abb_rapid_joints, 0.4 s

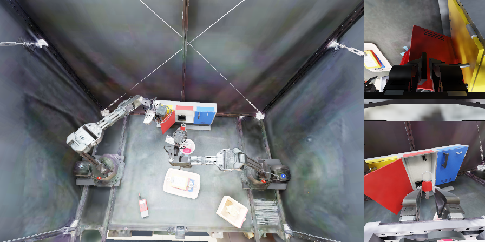R joints -3 41 -19 -74 94 119, 231 2 185, 95 -22 -22, -24 -97 -7, 27. L joints 52 6 4 -28 72 78, 273 142 219, -15 -44 -89, 94 -33 0, 13. Camera -177 9 1139, 44 0 -90, 2 -100 1
T_ROB_R: MoveAbsJ [-2.8,41.2,-18.6,-73.9,93.9,118.6], vmax, fine, tool0;
T_ROB_R: g_MoveTo 27.4;
T_ROB_L: MoveAbsJ [52.2,5.8,4.4,-27.7,71.5,77.9], vmax, fine, tool0;
T_ROB_L: g_MoveTo 12.7;

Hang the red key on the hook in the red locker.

T_ROB_R: MoveAbsJ [-11.0,43.7,-15.5,-84.3,94.4,119.2], vmax, fine, tool0;
T_ROB_R: g_MoveTo 0.0;
T_ROB_L: MoveAbsJ [52.6,5.5,4.1,-27.8,71.6,77.8], vmax, fine, tool0;
T_ROB_L: g_MoveTo 22.1;
